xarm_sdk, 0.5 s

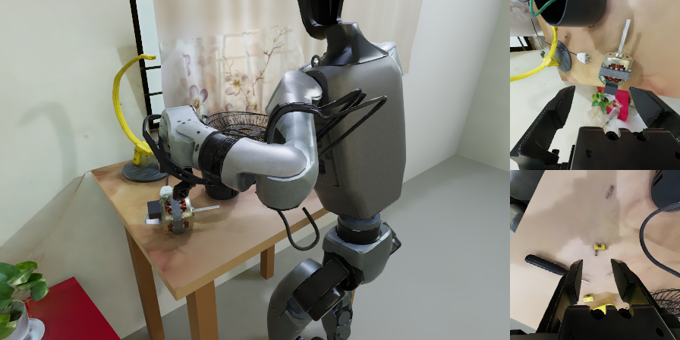R 195 -47 66, -22 21 -95, 79 62 -4, 40. L 138 303 139, 56 -12 -82, -79 22 -57, 80. Camera -402 533 461, 69 -55 -47, -62 -78 0
right.set_servo_cartesian([195.0, -47.4, 66.4, -177.5, -17.5, 127.4])
right.set_gripper_position(416)
left.set_servo_cartesian([138.4, 303.2, 138.7, -145.0, 1.3, -104.3])
left.set_gripper_position(836)

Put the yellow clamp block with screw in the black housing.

right.set_servo_cartesian([197.7, -48.9, 64.8, -179.2, -18.1, 128.7])
right.set_gripper_position(418)
left.set_servo_cartesian([138.5, 303.2, 138.5, -145.0, 1.3, -104.4])
left.set_gripper_position(850)
